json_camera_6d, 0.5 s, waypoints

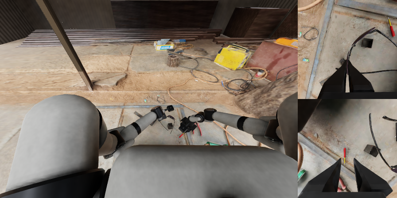R 264 242 723, -26 77 59, -63 -59 50, 34. L 109 144 784, 30 40 87, 34 81 -48, 3. Base. Camera 776, 0 -70 -72
{"right": {"position": [0.264, 0.242, 0.723], "rotation": [-0.732, 0.242, -0.637, -0.631, -0.592, 0.501], "gripper": 0.034}, "left": {"position": [0.109, 0.144, 0.784], "rotation": [0.892, -0.439, -0.104, 0.341, 0.807, -0.483], "gripper": 0.003}, "base": [0.000, 0.000, 0.000]}

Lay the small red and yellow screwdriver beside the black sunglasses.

{"right": {"position": [0.272, 0.280, 0.757], "rotation": [-0.777, 0.196, -0.598, -0.586, -0.572, 0.574], "gripper": 0.032}, "left": {"position": [0.131, 0.174, 0.819], "rotation": [0.868, -0.496, 0.025, 0.453, 0.770, -0.449], "gripper": 0.000}, "base": [0.000, 0.000, 0.000]}
